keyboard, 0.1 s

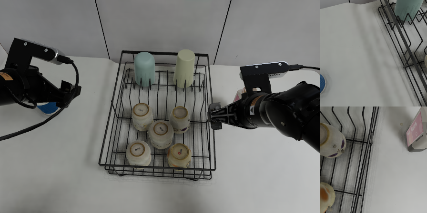R 172 478 291, -10 87 48, 99 4 12, 99. L -238 432 346, 26 71 65, 93 0 -37, 99. Camera 686, 0 84 55, 100 0 0

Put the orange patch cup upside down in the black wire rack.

R> d9 r5 w3 i2
